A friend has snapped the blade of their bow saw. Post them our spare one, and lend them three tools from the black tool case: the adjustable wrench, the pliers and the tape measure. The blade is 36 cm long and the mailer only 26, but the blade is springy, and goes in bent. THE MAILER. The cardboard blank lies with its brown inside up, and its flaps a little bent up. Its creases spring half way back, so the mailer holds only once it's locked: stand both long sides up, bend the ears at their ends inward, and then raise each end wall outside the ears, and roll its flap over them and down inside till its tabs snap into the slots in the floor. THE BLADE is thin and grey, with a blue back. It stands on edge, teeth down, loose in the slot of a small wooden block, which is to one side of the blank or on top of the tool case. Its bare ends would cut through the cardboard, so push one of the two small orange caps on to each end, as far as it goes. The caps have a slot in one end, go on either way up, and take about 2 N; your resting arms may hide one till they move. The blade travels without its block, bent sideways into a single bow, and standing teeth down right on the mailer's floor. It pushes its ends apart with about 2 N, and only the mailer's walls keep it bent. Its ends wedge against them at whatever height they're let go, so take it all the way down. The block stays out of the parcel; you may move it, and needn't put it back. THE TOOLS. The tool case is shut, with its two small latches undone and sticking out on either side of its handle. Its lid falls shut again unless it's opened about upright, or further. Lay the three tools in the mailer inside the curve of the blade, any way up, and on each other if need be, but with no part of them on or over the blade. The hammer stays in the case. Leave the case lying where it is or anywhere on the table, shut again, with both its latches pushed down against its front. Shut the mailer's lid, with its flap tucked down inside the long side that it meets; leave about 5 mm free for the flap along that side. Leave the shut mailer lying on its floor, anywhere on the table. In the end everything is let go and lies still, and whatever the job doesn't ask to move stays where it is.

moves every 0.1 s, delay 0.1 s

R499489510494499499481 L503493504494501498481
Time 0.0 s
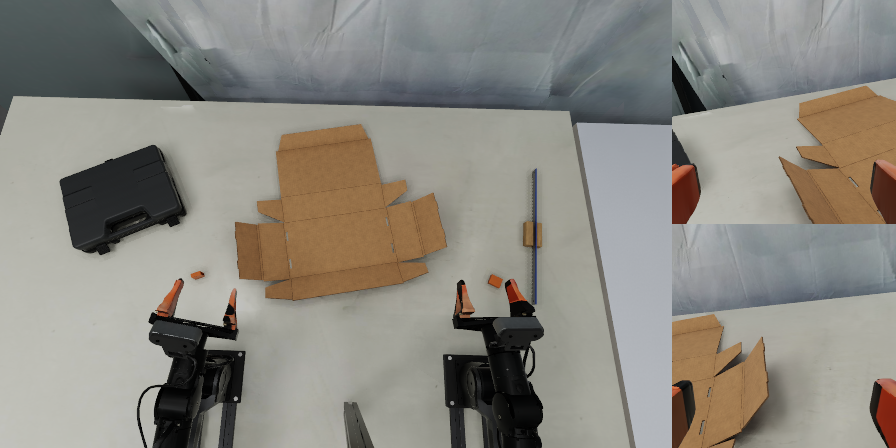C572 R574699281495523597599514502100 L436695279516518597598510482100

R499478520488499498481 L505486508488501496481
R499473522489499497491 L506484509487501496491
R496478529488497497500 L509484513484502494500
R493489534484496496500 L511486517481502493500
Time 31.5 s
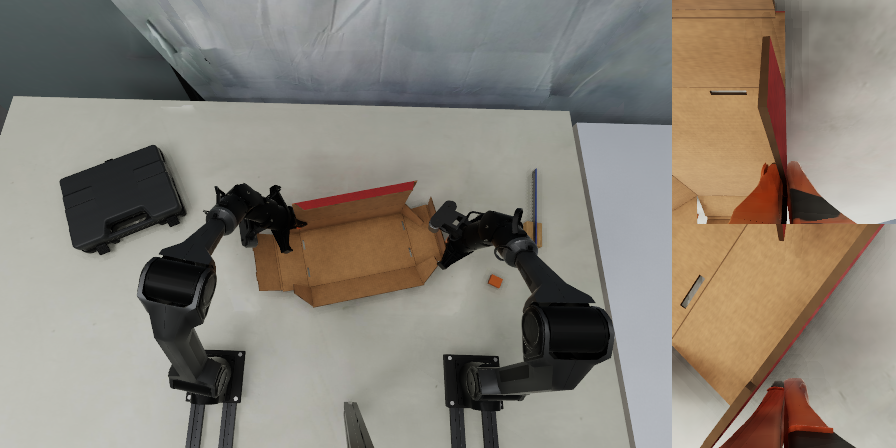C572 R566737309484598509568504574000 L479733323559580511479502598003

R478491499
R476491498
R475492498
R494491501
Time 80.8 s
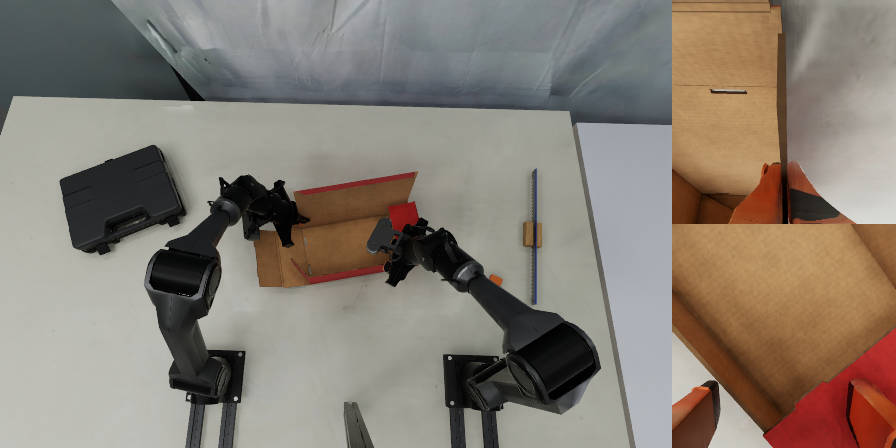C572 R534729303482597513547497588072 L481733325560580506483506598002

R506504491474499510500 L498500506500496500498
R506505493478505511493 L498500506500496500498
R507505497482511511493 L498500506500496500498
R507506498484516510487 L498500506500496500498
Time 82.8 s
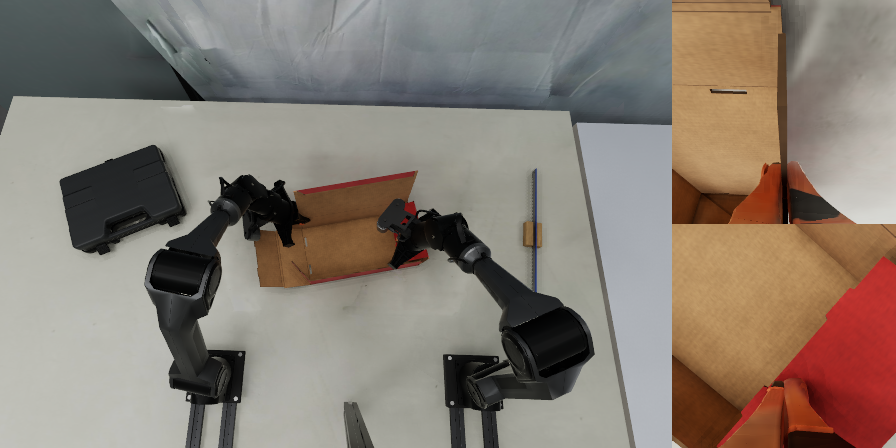C572 R538731310480597516563500578000 L481733325560580506482506598002

R509509491495502498500 L498500505
R509509490495502498500 L498500505
R509509490495501498500 L498500505
R508509490495502498500 L498500504
R509509490495502498500 L498500504
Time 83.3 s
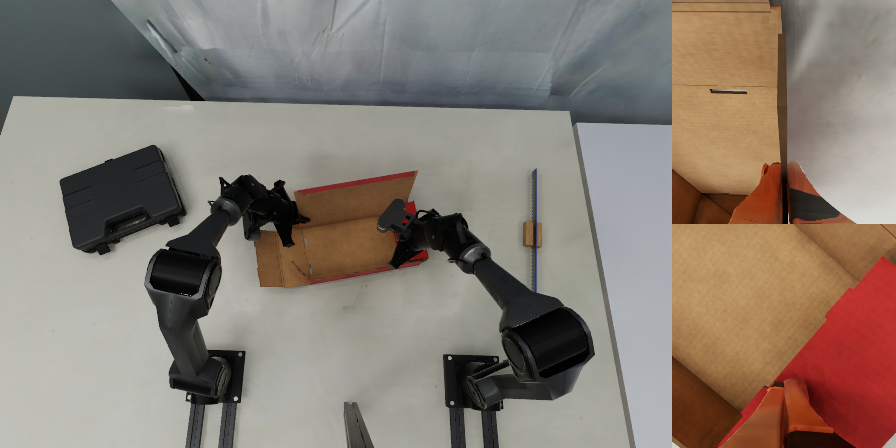C572 R538731310480597516563500578000 L481733325560580506482506598002

R509509490495502498500 L498500503
R508509490495501498500 L498500503
R508509490495501498500 L498500503
R509509490494502497500 L499500502
R509509490494502497500 L499500502
R508509490494502498500 L498500503
R508509490495501498500 L498500503
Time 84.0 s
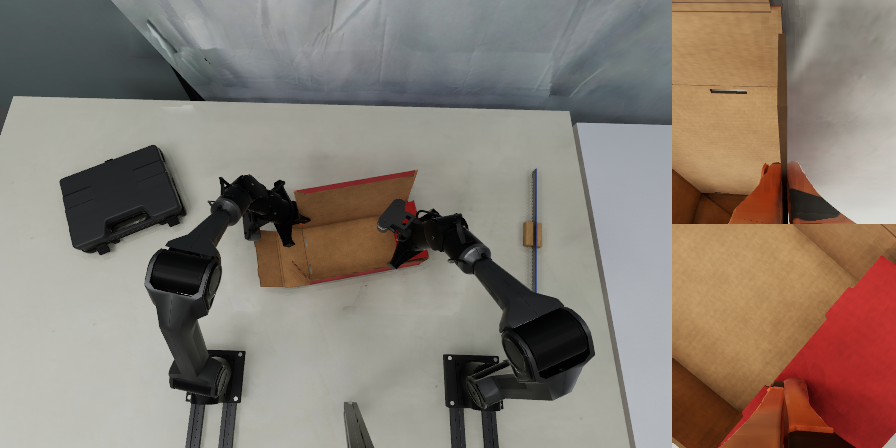C572 R538731311480597517563500577000 L481733325560580506482507598002

R508509490494501498500 L498500502
R508509490494501498500 L499500502
R508509490495501498500 L499500502
R509509491500502493514 L498500503
R510509492505503489507 L498500502
R512509493509504485505 L498500502
R514508494511504484500 L498500502
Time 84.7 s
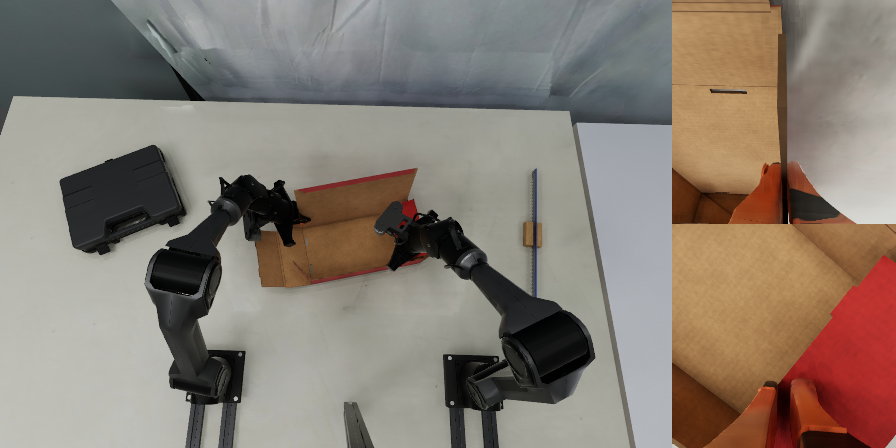C572 R538731311487596525563488577007 L481733326560579506480507598002

R514508495512505484505 L498500502
R515507496512505484500 L498500502
R516507497513506484507 L498500502
R517506498513506484505 L498500502
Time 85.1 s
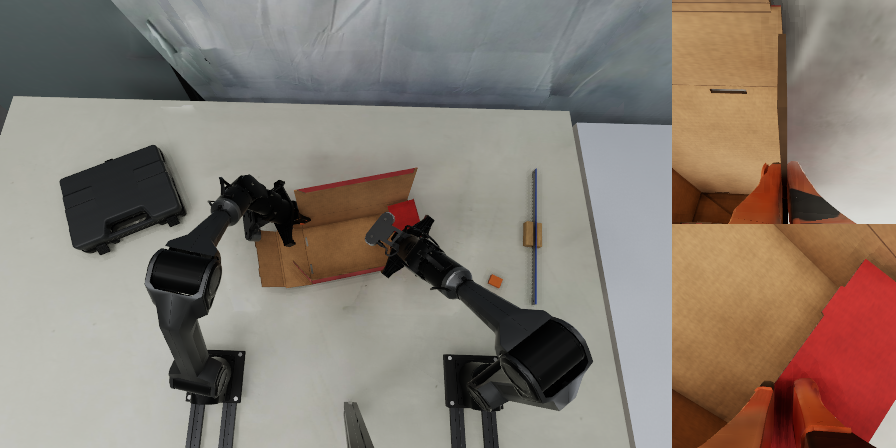C572 R538731311500592540561469573013 L481733326560579506480507598002

R518506499514506484507 L498500502
R518506500514507483505 L498500502
R521504501509513487515 L498500501
R523502502505519492514
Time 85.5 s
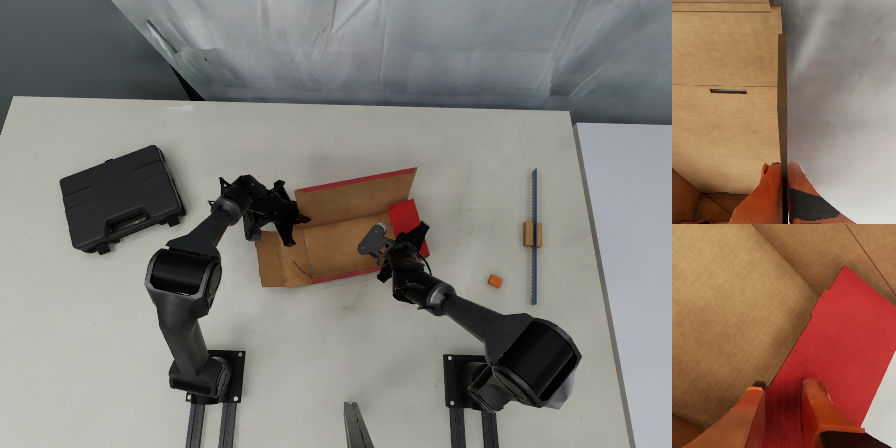C572 R538731311511583555557449565024 L481733326560579506480508598002

R525501502502523496520
R525500502500526497514
R526502500496526501516
R526503498493525505510
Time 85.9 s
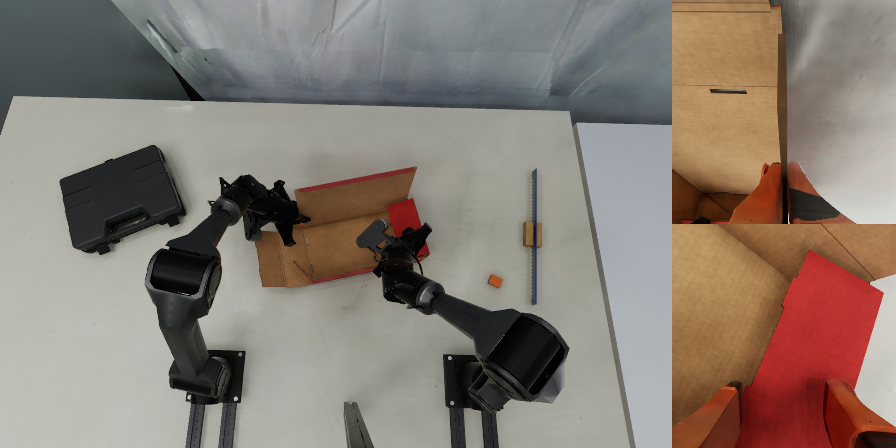C572 R540729312523581554570448549051 L481733326560579506479508598002

R526504498491524508515
R526504498490523508511
R524504497490519510508
R519504497491515511500
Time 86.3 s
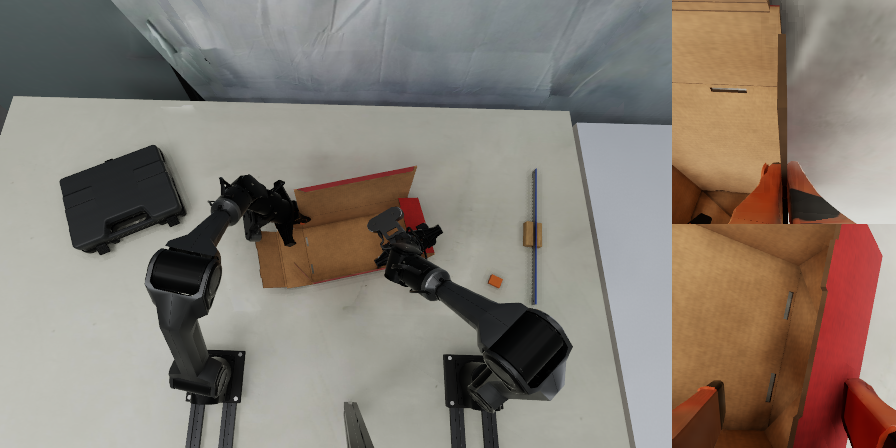C572 R545730312523589540585462536068 L481733326560579507479508598002

R515506496491512513506
R512507497492510514500
R510508496492510515505
R509509495492510516500
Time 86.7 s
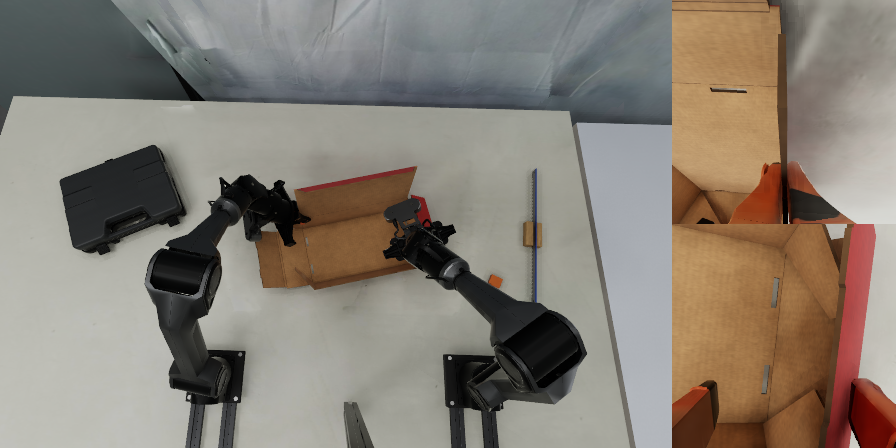C572 R548730312514593533592476530074 L481733326560579507479508598002

R506511493492509517500
R504513491492508517500
R502515490491507518494
R499516488491506518493
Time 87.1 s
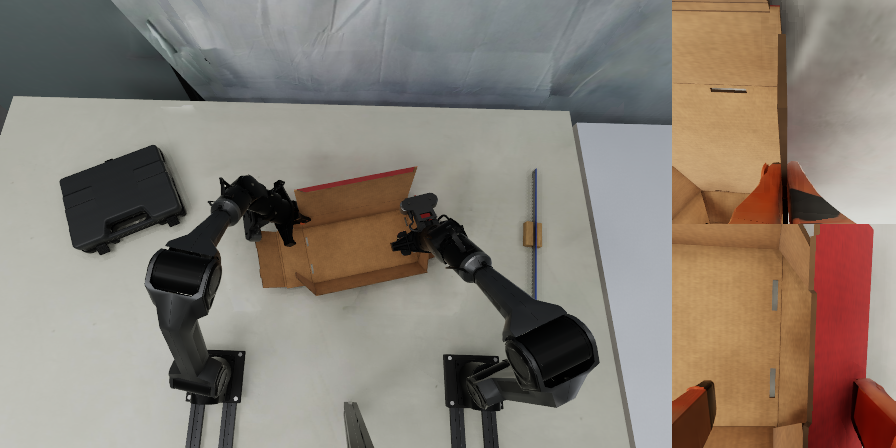C572 R550731314496596527597498522074 L481733326560579507480507598002

R498515487492505513500
R497513487493503507500
R498512487493503502500
R499512487494502501500
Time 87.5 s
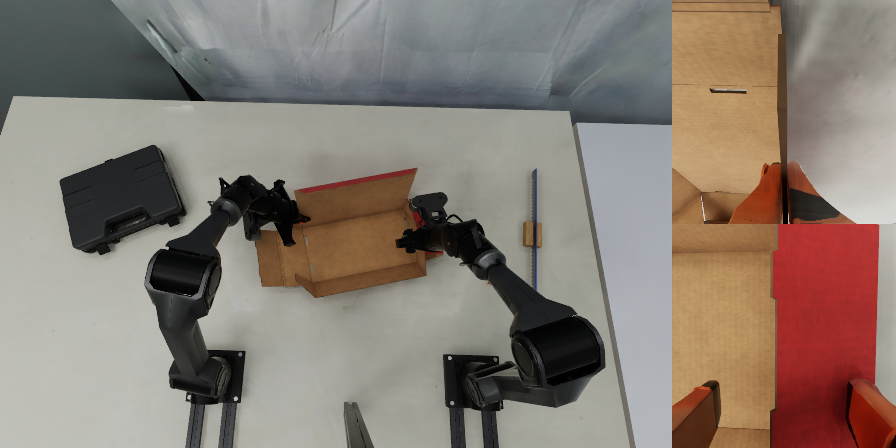C572 R549732314486596526598509520071 L481733326560579507480506598002

R499512487494502501500
R499512487494502500500
R499512487493502500500
R499512487493502501500
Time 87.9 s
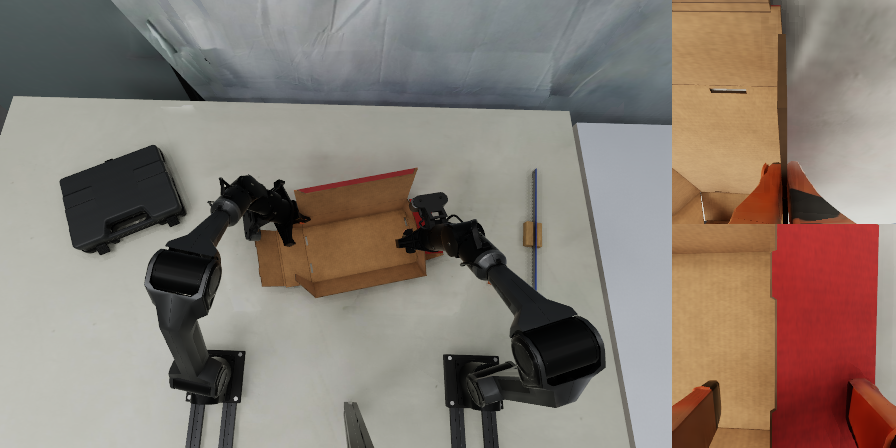C572 R549732314486595526598509520071 L481733326560579507480506598002

R499512487493502501500
R499512487493502500500
R499512487493502500500
R499512486493502500500
R499512486493502500500
R511503487495501495518
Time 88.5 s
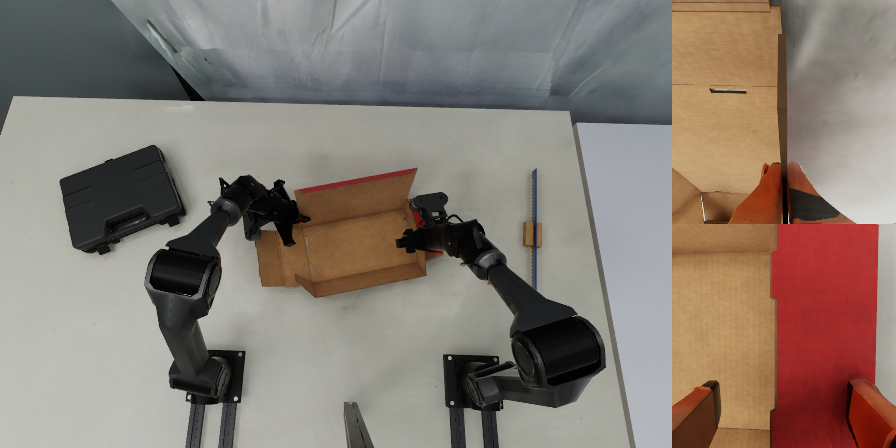C572 R549732314486595526598509520071 L481733326560579507480506598002

R523493488496500490518
R526494478496497491511
R525496470496495493500
R521500465497493497500
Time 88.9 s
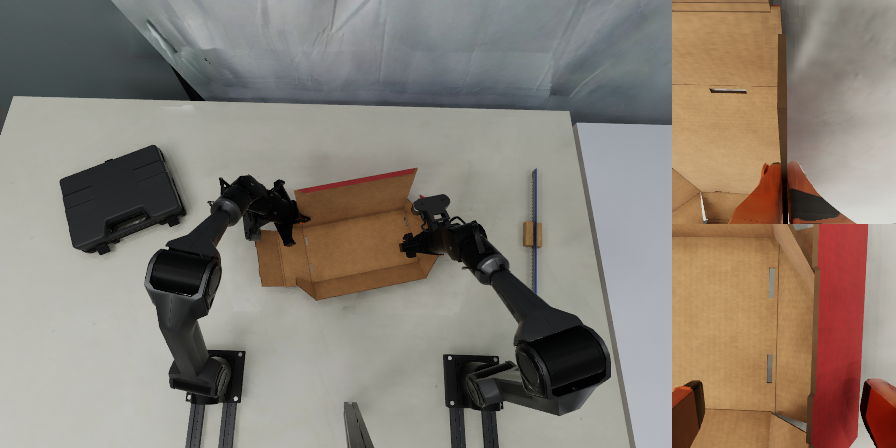C572 R553729309491596526597503524090 L481733326560579507480506598002

R519502462496492498500
R518504460497493498500
R516505462498495498500
R515506465498497498500
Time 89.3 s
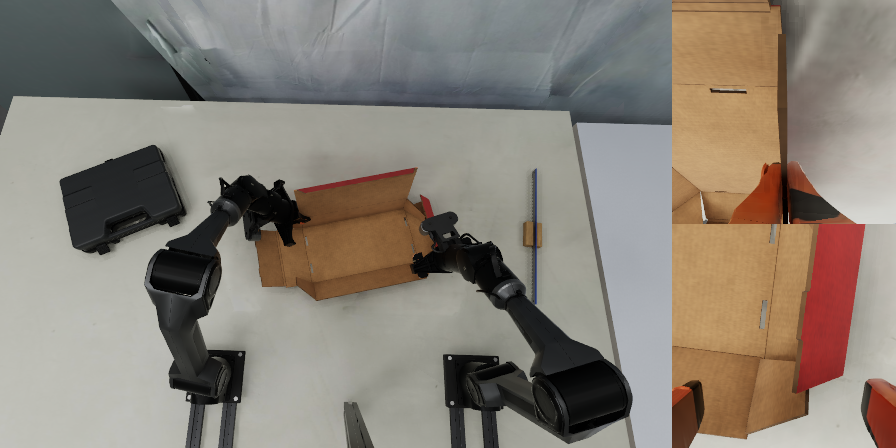C572 R558729298490597524594501534090 L481733326560579507480506598002

R514506472499498498500
R512505479
R510506483499499499500
R509507486
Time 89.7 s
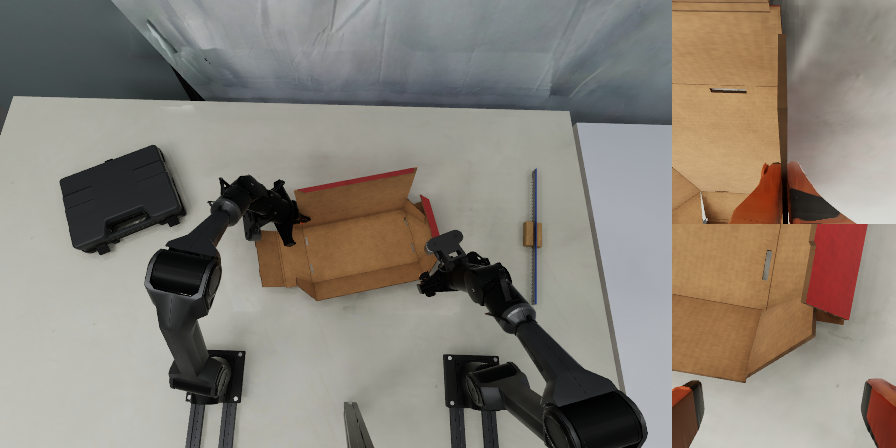C572 R560729291490596525593500537090 L481733326560579507480506598002

R508507487499500499500
R508507488500500499500
R508507489
R507508489499500499500
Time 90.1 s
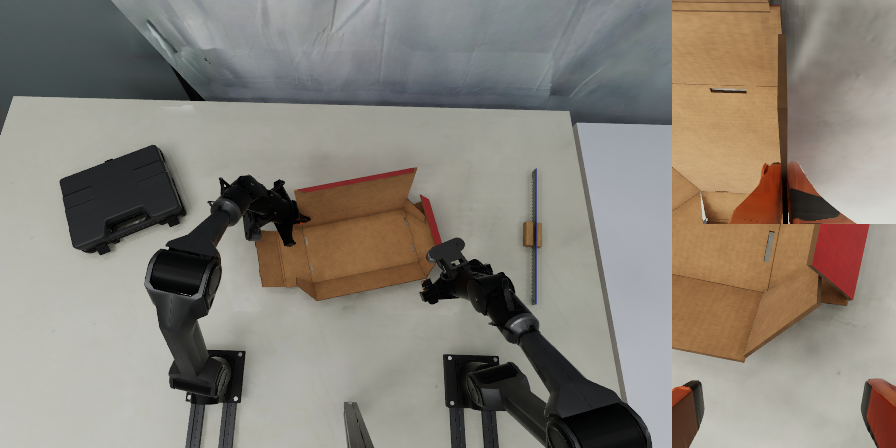C572 R561731288490596526592499539090 L481733326560579507480506598002

R507507490
R506505492
R506504495
R505503496
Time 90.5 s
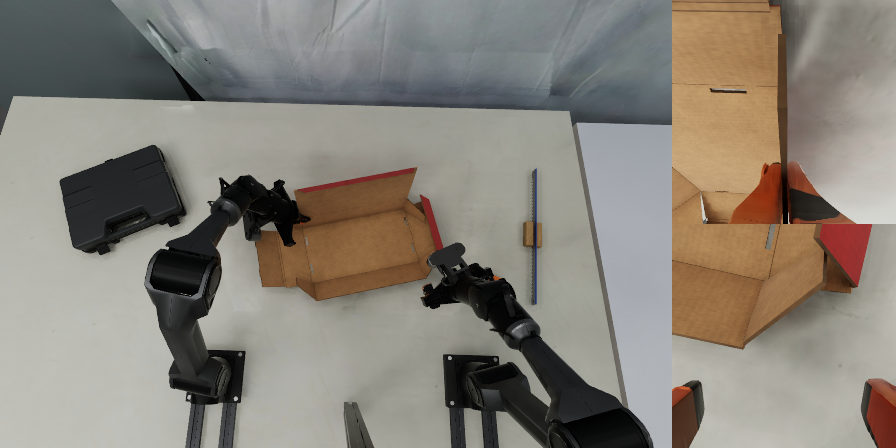C572 R562732286490596526591498540090 L481733326560579507480506598002

R505503496
R505504495
R505504495
R504504495
R504503495
R504503496
R504503495
R504503495
R504503496
R504503495
R505514496
R506525497498503500500
R506533498498503500500
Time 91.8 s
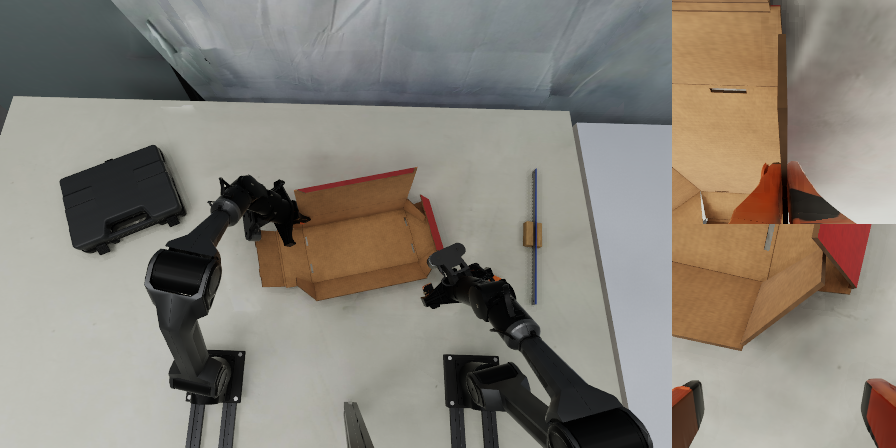C572 R562734287490596527591498540090 L481733326560579507480506598002

R507536498497503500500
R505524505499507500505
R504512510502510500505
R503503513502514504500 L501500500
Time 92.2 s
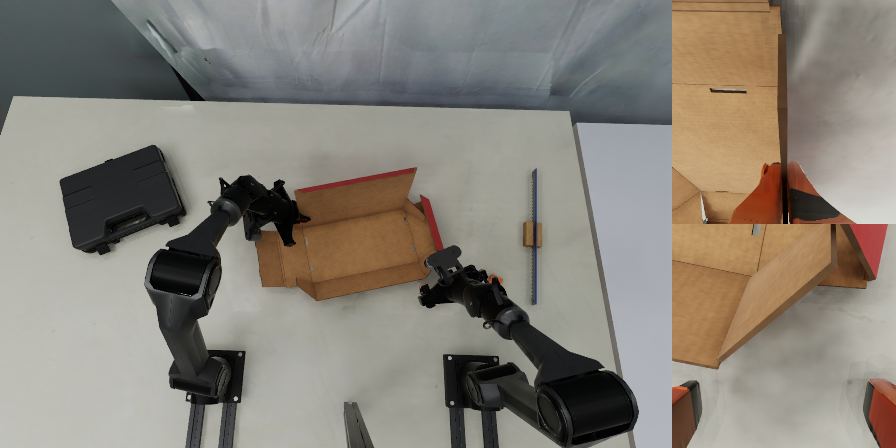C572 R563742289491595529593498535094 L481733326560579507480506598002

R502499514501515507500 L501500499500501500498
R500497514501516509500 L502500499
R500496516501517510500 L502500499500502500498
R499494519502518510500 L502500499
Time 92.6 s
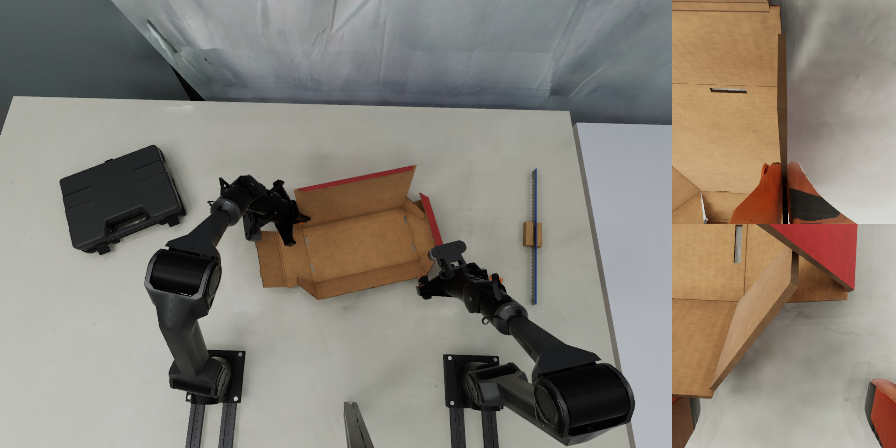C572 R562741292488594532597505522094 L481733326560580508478507597002

R500492522502518509500 L503500498501504500498
R500491523502516509500 L503500496501505500498
R501491522502514510500 L504500495501506500498
R502495520503504509500 L505500494501507500498
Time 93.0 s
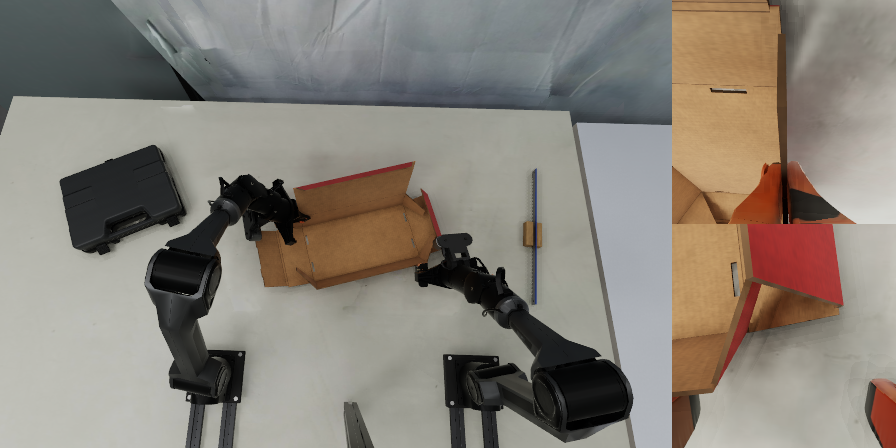C572 R560738298484592536599514508094 L481733327560580508476507597002

R503498518503494507500 L505500494501507500498
R503499517504488505500 L505500493501507500498
R502499517504487505500 L505500493501507500498
R501498514503491504500 L505500492501508500498
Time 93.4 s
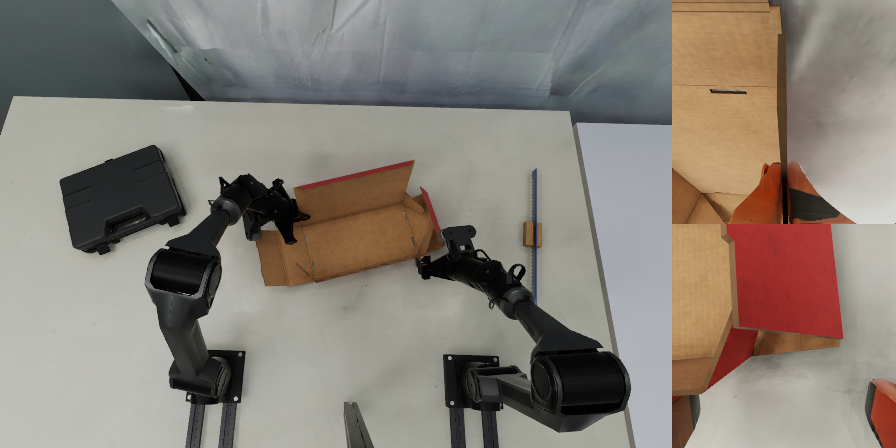C572 R560738302474589537596519521094 L481733327560580509476507597002

R500498513502491504500 L505500492501508500498
R499498512501489504500 L505500492501508500498
R499498510500491504500 L505500491501508500498
R499498510501491504500 L505500491501509500498
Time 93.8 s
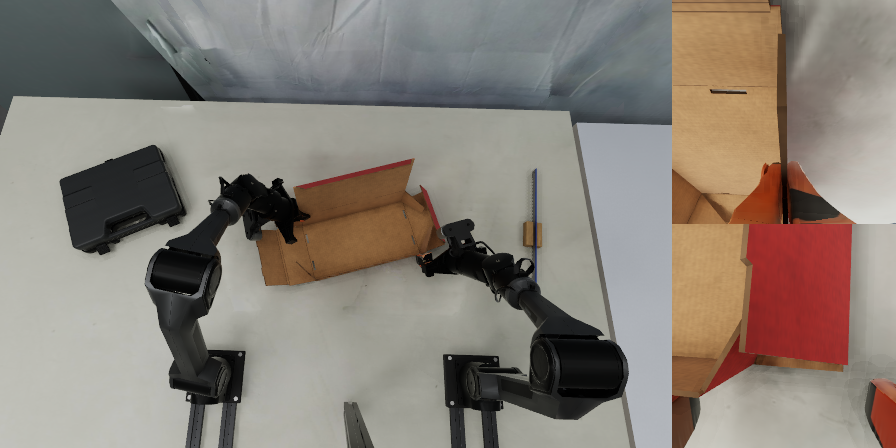C572 R560738306468588536592520534094 L481733328560580510475507597002

R499498510501489504500 L505500491501509500498
R499498509501490503500 L505500490501509500498
R499498507500495503500 L505500490501509500498
R500498504499500503500 L505500490501509500498
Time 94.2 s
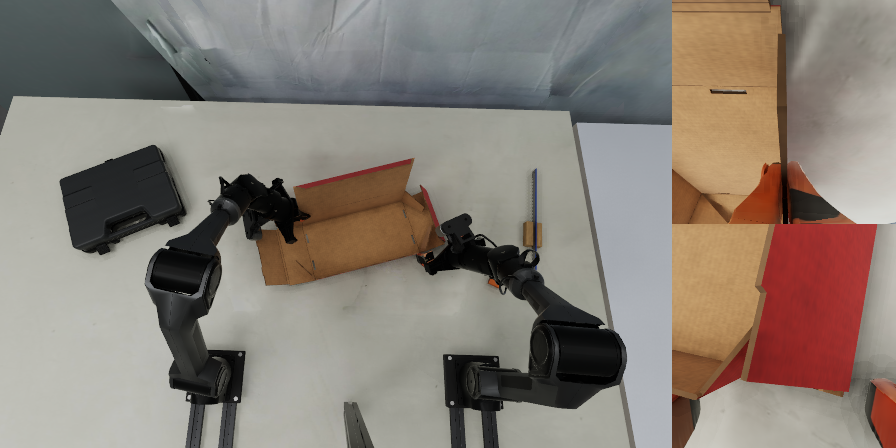C572 R560738307463587533587520545094 L481733328560580510475507597002

R500498503499502503500 L505500490501509500498
R500498503499502503500 L505500490501509500498
R500498503499502503500 L505500491501508500498
R500499503499502503500 L505500491501508500498
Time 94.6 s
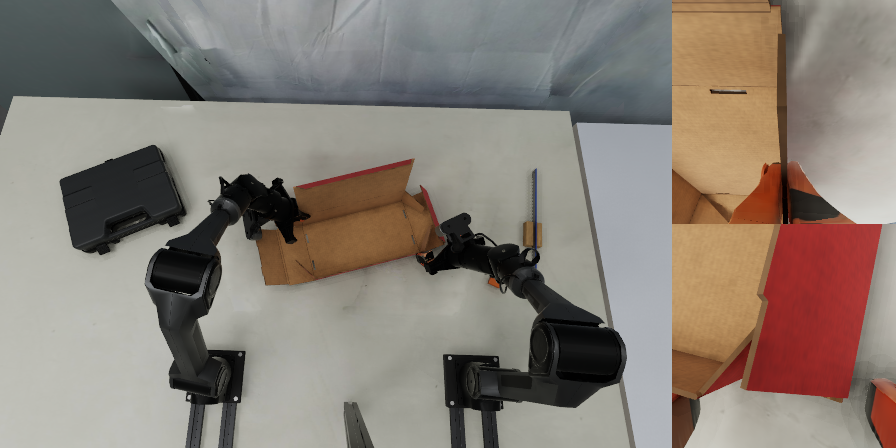C572 R559738307462587532586520546094 L481733328560580510476506597002

R501499504499502503500 L504500492500507500498
R502499504499503502500 L504500492500506500498
R502498504499503502500 L504500492499506500498
R503498505499504502500 L504500492499505499498
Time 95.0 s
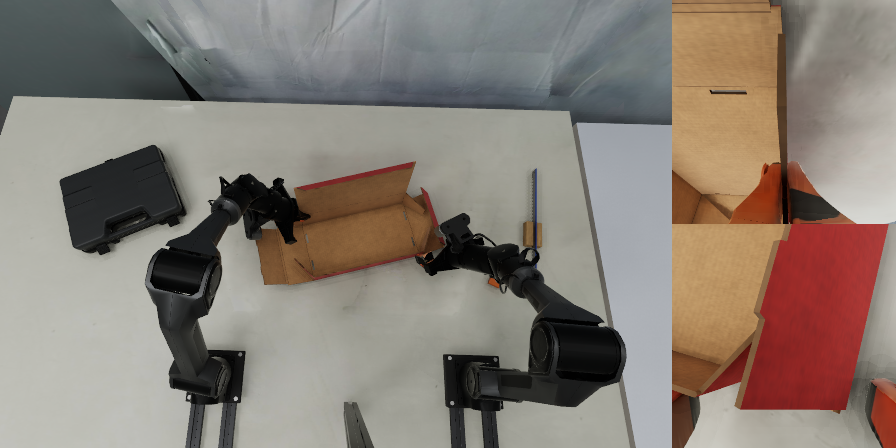C572 R559739307462587532586521547094 L481733328560580510477505597002

R502498505499504503500 L504500492499505499498
R502498505499504503500 L504500492499505500498
R502497505500503502500 L504500492499505500498
R502497505500503502500 L504500492499505499498
R502498505500504502500 L504500492499505499498
R496496504500502502494 L504500492499505500498
R489493502499501503494 L504500492499505500498
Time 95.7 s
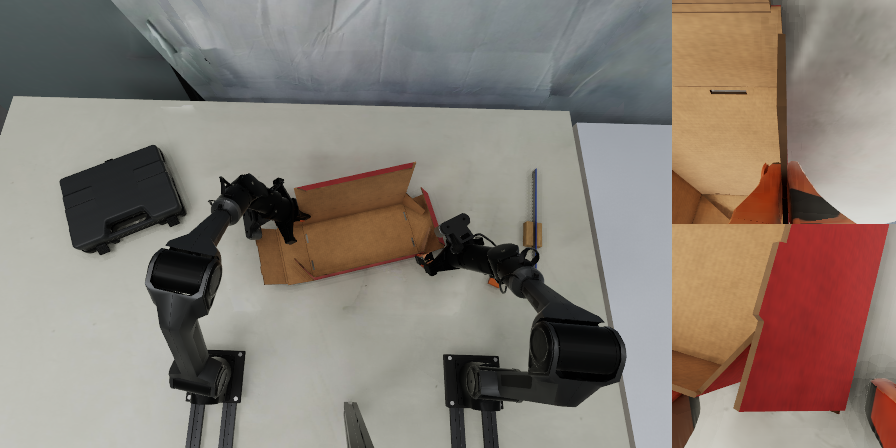C572 R559739307462587531586521547092 L481733328560580509478505597002

R485491501501500499489 L504500492499505499498
R484489500502498496491 L504500492499504499498
R484489500503496492489 L504500492498503499498
R483490498503494490492 L504500492497503499498
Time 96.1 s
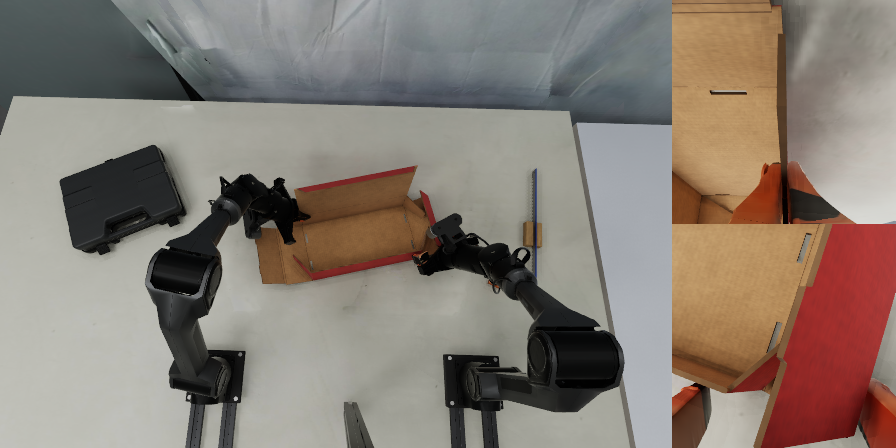C572 R555737307467589532585513551078 L481733328560580509480504598002

R480490496502493490491 L504500493497502499498
R479491495501493491494 L505500492497502499498
R484494496500496495500 L506500491496502499498
R486496495499496495494 L506500491496501499498
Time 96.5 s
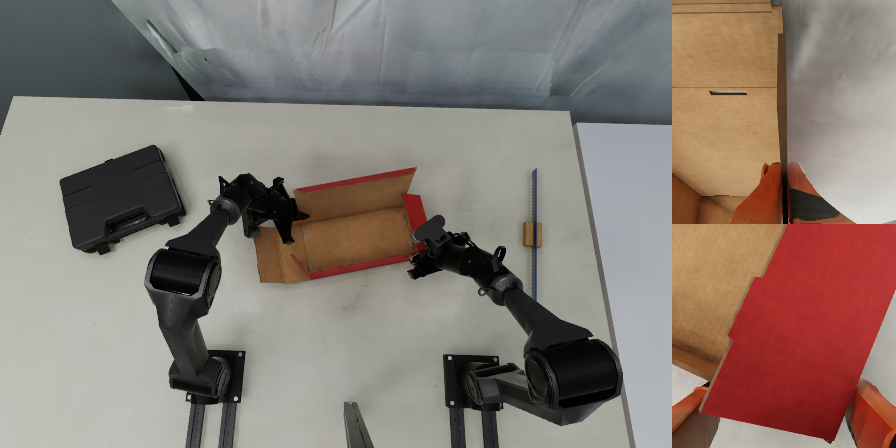C572 R550734305475591533581501559070 L480733328559580509481503598002

R488497495498496495494 L507500492496501499498
R488498495498497495500 L506500491496501499498
R492499496498498497500 L506500491496501499498
R493499497497499497500 L507500492496501499498
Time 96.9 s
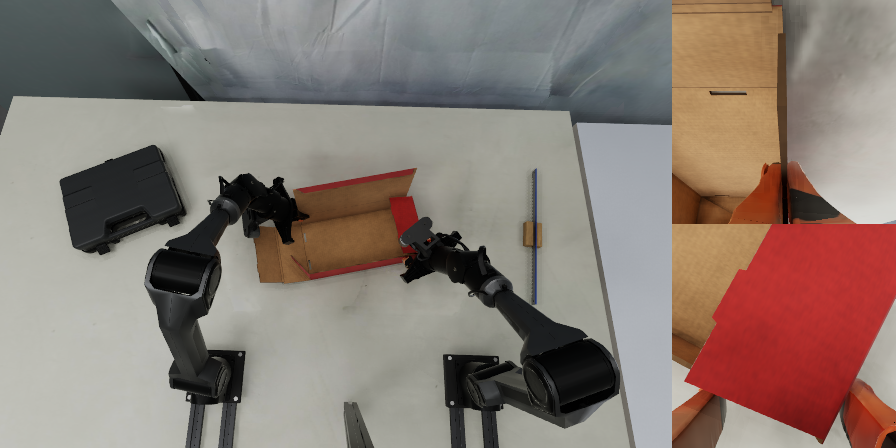C572 R547734304479593531577496563065 L480733328559580509482502598002

R493499497497499497500 L507500492496500499498
R492499498497499497500 L506500492496500498498
R492499499498498497500 L506500492495500498498
R495499501 L506500492495499498498
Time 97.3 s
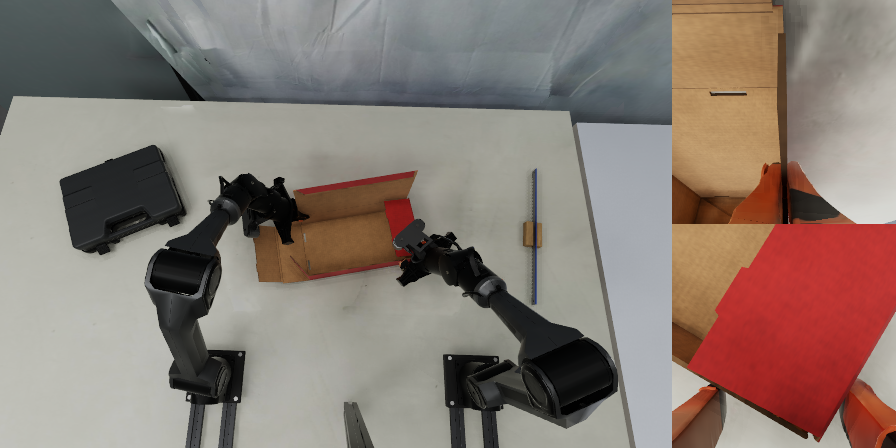C572 R545734302482594528574494566065 L480733328559580509483501599002

R497499503 L506500492495499499498
R498499503 L506500492495499499498
R498500504 L506500492495498498498
R498499504 L506500493495498498498
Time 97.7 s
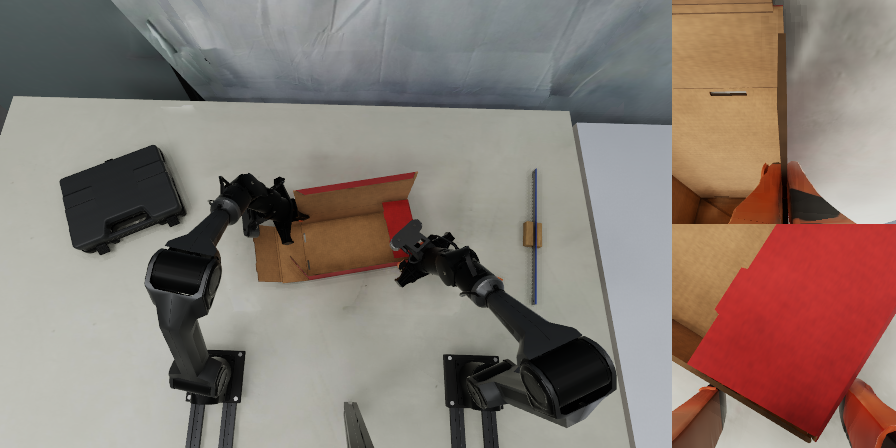C572 R544734302483595528575494566065 L480733328559580509484501599002

R498499504 L506500492495498498498
R498499504 L506500492495498499498
R498499504 L506500492495499499498
R498499504 L506500492495498498498
R498499503 L506500493495498498498
R498499503 L506500493495498498498
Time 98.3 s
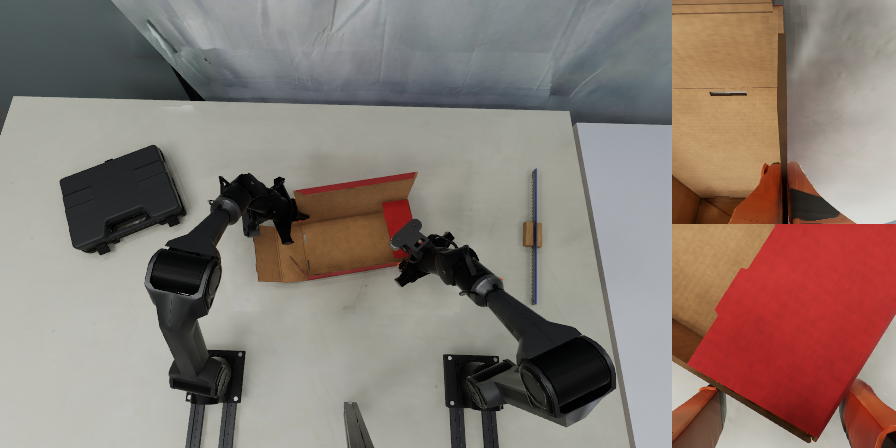C572 R544734302483595527574495567065 L480733328559580509484501599002

R499500503 L506500492495498499498
R499499503 L506500492495499499498
R494500501499500501500 L506500492495498498498
R490500499497499500500 L506500493495498498498
R490500496495495501507 L507500495495497498498
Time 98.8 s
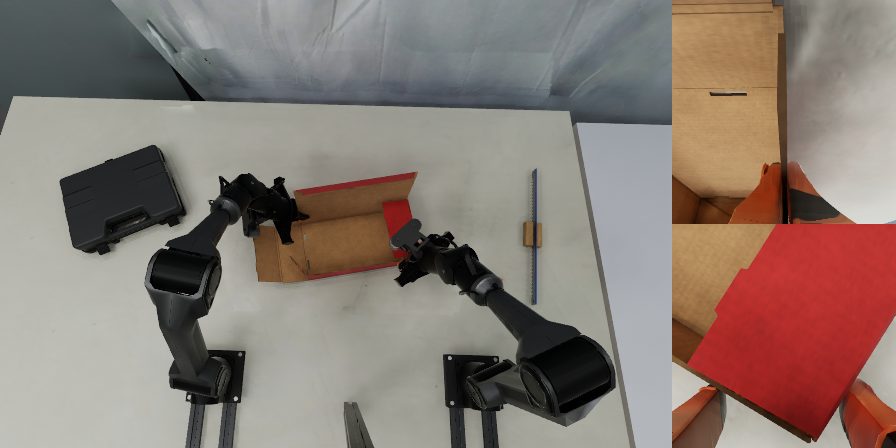C572 R544734302483595525575495566065 L480733328559580509484501599002

R491499493495491502507 L508500497495495498498
R493499491495487503500 L509500499495493498498
R494499490495485504500 L509500500495492498498
R493498490491488508500 L509500500495492498498
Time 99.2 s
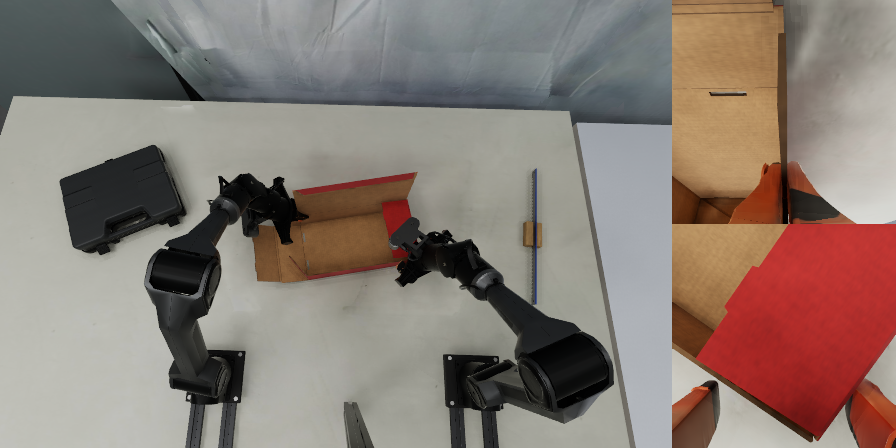C572 R544733301480596519569500572072 L480733328559580509484501599002

R492496491487492513500 L509500500495493498498
R491495491485495516500 L509500500495493498498
R490495491484495517500 L509500500495493498498
R490494491484497518504 L509500500495493498498
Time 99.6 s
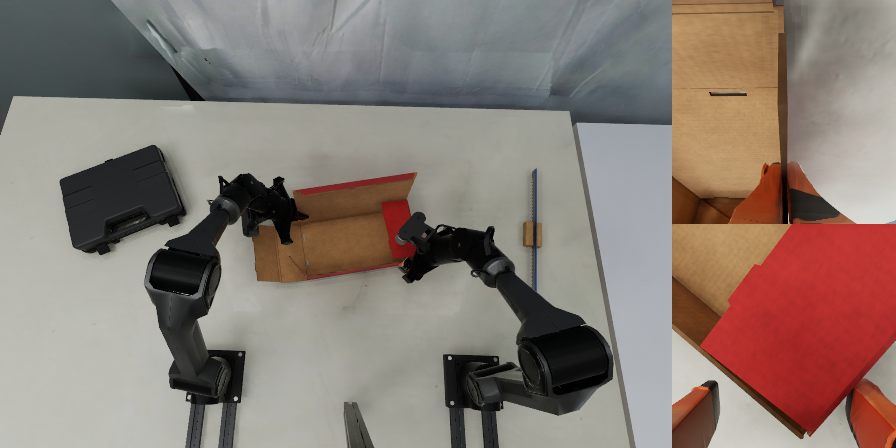C572 R544732301467594507566518573072 L480733328559580509484501599002

R490493491485498519500 L509500500495493498498
R490493491485500519505 L509500500495493498498
R491493491486500519500 L509500500495493498498
R491494490489499514500 L509500500495493498498
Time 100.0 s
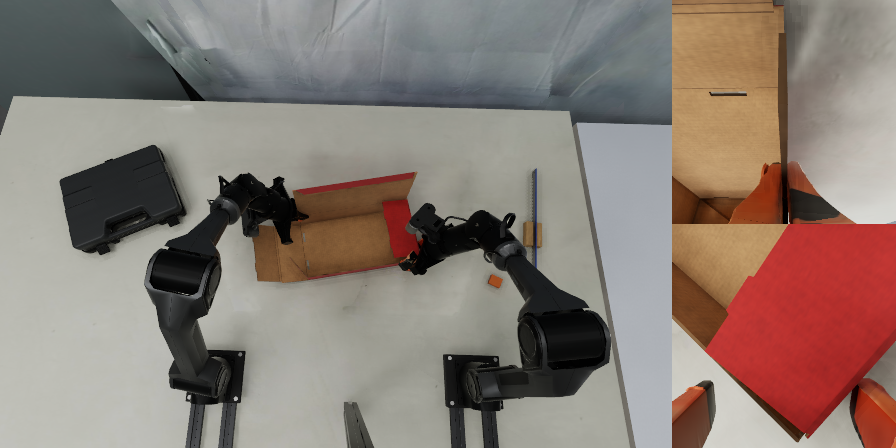C572 R544730302451587496563538568078 L480733328559580509484501599002

R491496489493498510500 L508500500495493498498
R491497489495498507500 L508500500495493498498
R491497488495497506500 L508500500495493498498
R491497488496497505500 L508500500495493498498
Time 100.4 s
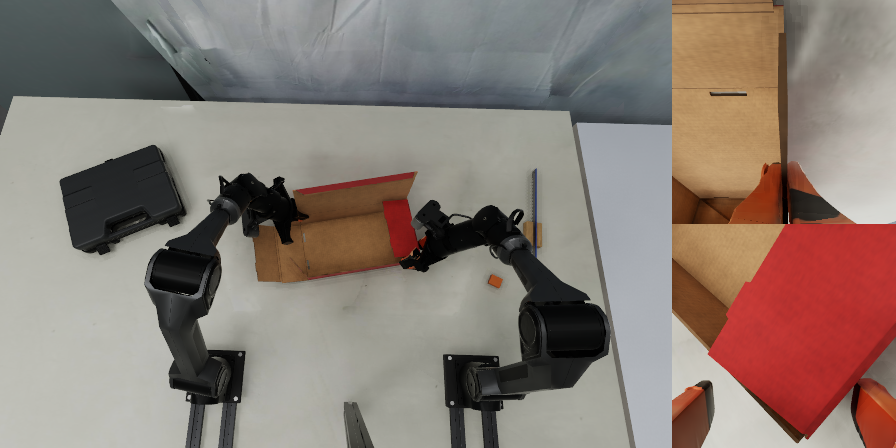C572 R544730302447585495562542566078 L480733328559581509483501599002

R491497488496497505500 L508500500495493498498
R491498488496497505500 L508500500495493498498
R491498488496497505500 L508500500495493498498
R491497488496497505500 L508500500495493498498
R491497488496497505500 L508500500495493498498
R491497488496497505500 L508500500495493498498
R491498488496497505500 L508500500495493498498
R491498488496497505500 L508500500495493498498
R491498489496497504500 L508500500495493498498
R491498489496497504500 L508500500495493498498
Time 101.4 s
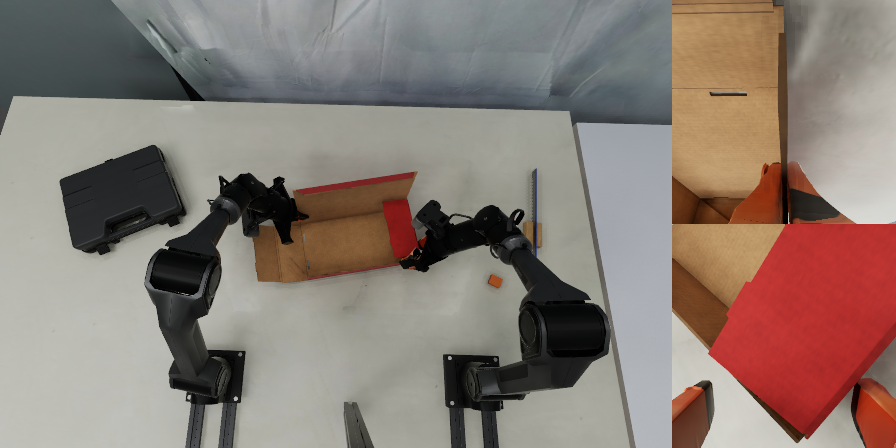C572 R544730302447585495561543566078 L480733328559581509483501599002

R491498489496498504500 L508500500495493498498
R490497490496503510507 L508500500495493498498
R488497491496508515507 L508500500495493498498
R488497492496511516505 L508500500495493498498
R489497493497512515500 L508500500495493498498
R489497493497511514500 L508500500496494498498
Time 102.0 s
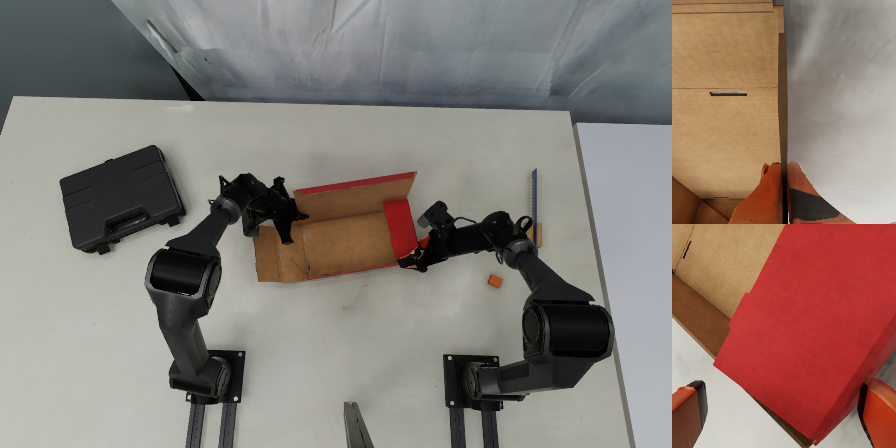C572 R542729303437577502564551557086 L480733328559581509483501599002

R490496492498511514500 L508500500496494498498
R490497493497512511500 L508501500496494498498
R490497494495514509500 L508500500496494498498
R490497495494515508495 L508500500496494498498
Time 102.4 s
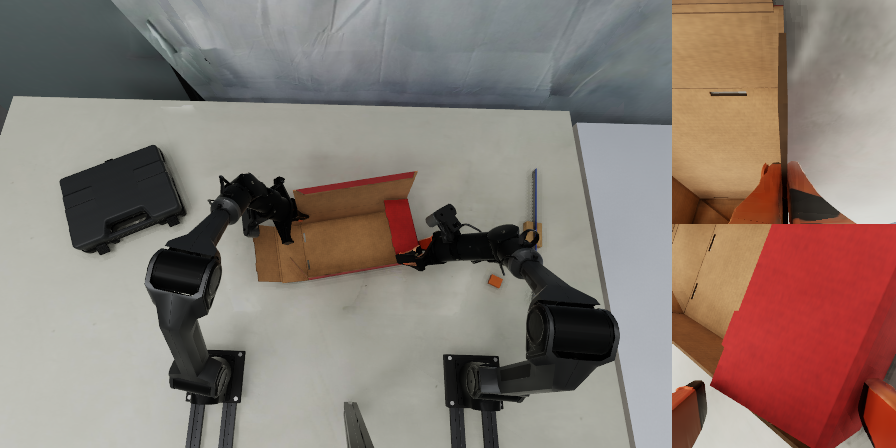C572 R542729304431571512567557548087 L480733328559581509483501599002

R490498496494516507495 L508500500496494498498
R491498496492515506493 L508500500496494498498
R491498496491514505495 L508500500496494498498
R491498495490513505493 L508501500496494498498
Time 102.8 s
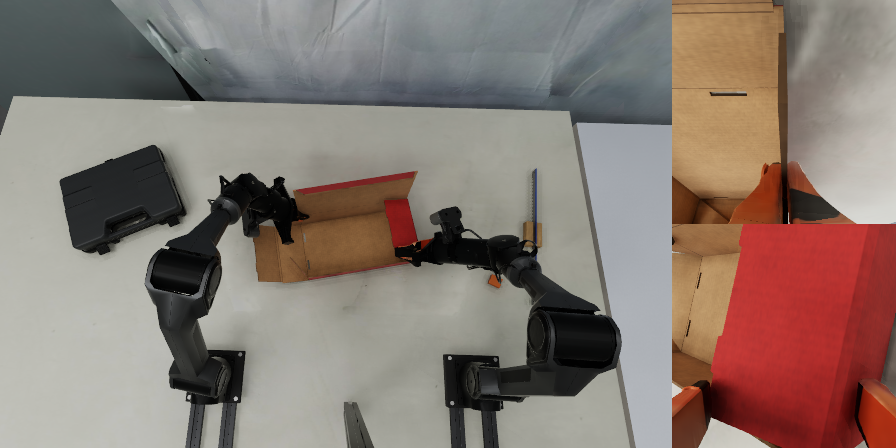C572 R542729307433570523574560530079 L480733328559581509483502599002

R491498495490512505495 L507500500496494498498
R491499494490509500491 L507500500496494498498
R491501492490506496493 L508500500496494498498
R491501491490504494490 L507500500496494498498
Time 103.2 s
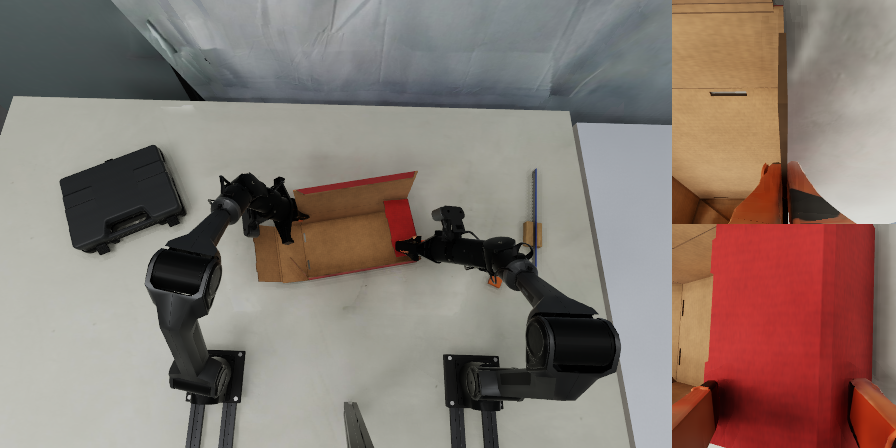C572 R542730309440575528580559514069 L480733328559581509483502599002

R491501491490502493492 L507500500496494498498
R491502490491501488491 L507500500496494498498
R490503489492499484494 L507500500496494498498
R491503489492499481492 L507500500496494498498
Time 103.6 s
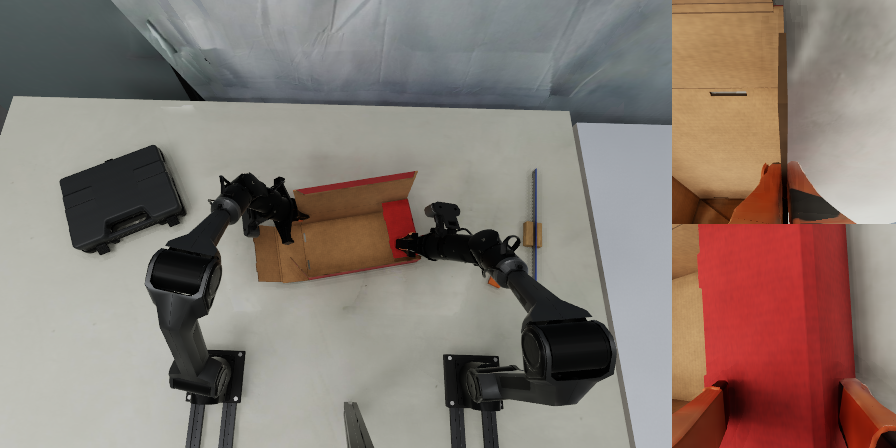C572 R542732309452584526588548508060 L480733328559581509483502599002

R492503489492499480494 L507500500496494498498
R492502489493499487500 L507500500496494498498
R492500490495500494500 L507501500495493498498
R493499491496500499500 L507500500495493498498
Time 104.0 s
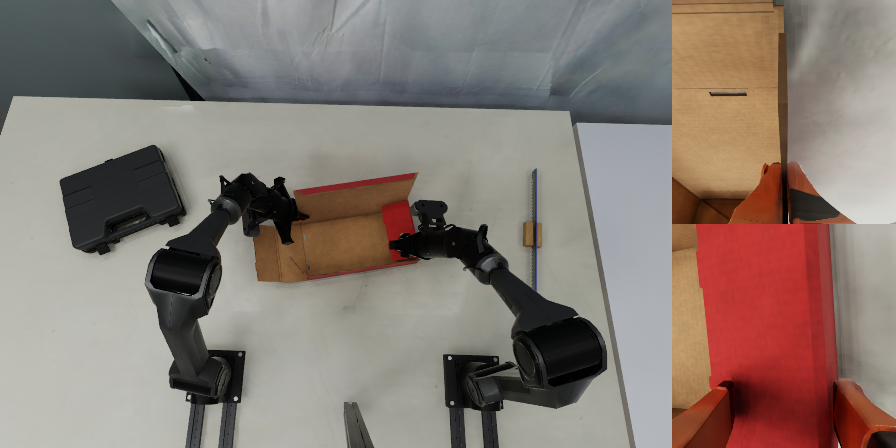C572 R542733309470593522596529507055 L480733328559581508484501599002

R493499492497500501500 L507500500495492498498
R493499493 L507500500495492498498
R493499493 L507501500495492498498
R493499493 L507500500495492498498
R493499493 L507500500495492498498
R493499493 L507500500495492498498
R493499493 L507500500495492498498
R493499493 L507500500495492498498
R493499493 L507500500495492498498
R493499493 L507500500495492498498
R495501493498498496500 L507501500495492498498
R496504493498497491500 L507500500495492498498
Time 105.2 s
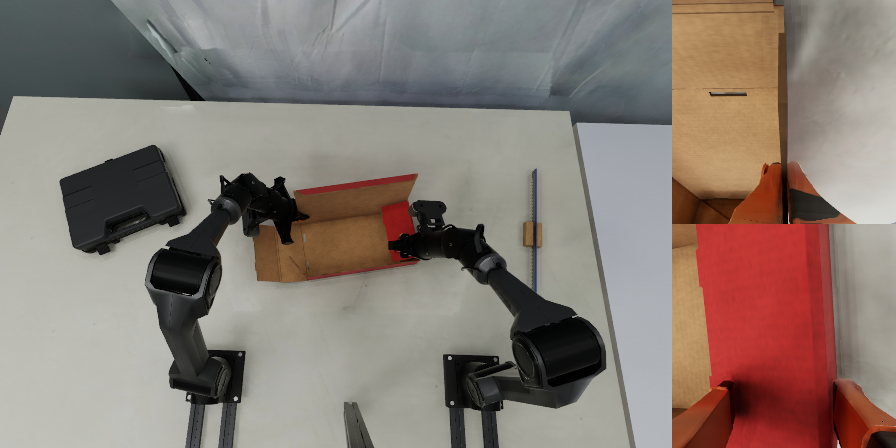C572 R542733308472594521596527507055 L480733327559581508485501599002

R497506494499496487495 L507500500495492498498
R499507495499496485495 L507500500495492498498
R503510495499497485490 L507501500495492498498
R506513495499499486492 L507501501495492498498
